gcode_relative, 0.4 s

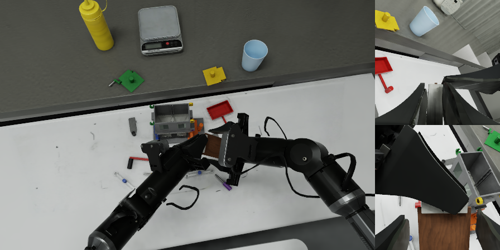R 330 -85 228, 38 65 -65, 92 -33 21, 63. L 346 -55 235, 66 -72 -23, -38 -57 72, 13. Camera 161 1 794, 38 -5 -92, -14 -99 0

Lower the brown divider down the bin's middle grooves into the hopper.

T1 G91 G1 X-4.7 Y-14.8 Z5.5 A4.8 B0.3 C-4.7 S74.7
T2 G91 G1 X25.0 Y7.7 Z29.0 A7.0 B-2.5 C2.1 S0.0
